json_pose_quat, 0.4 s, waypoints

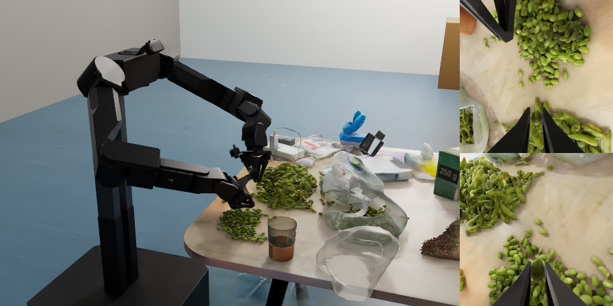R 518 -191 79, 45 61 -65, 61 -74 -28, 15. L 504 -68 114, 22 -42 -88, -81 43 -41, 13. Camera 975 -1676 818, -31 89 -34, 94 33 0
{"right": {"position": [0.518, -0.191, 0.079], "rotation": [0.255, -0.874, -0.251, -0.329], "gripper": 0.015}, "left": {"position": [0.504, -0.068, 0.114], "rotation": [0.007, 0.475, -0.845, 0.246], "gripper": 0.013}}

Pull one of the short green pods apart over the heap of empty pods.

{"right": {"position": [0.529, -0.151, 0.115], "rotation": [0.199, -0.904, -0.256, -0.280], "gripper": 0.013}, "left": {"position": [0.530, 0.030, 0.117], "rotation": [-0.034, 0.491, -0.852, 0.180], "gripper": 0.012}}
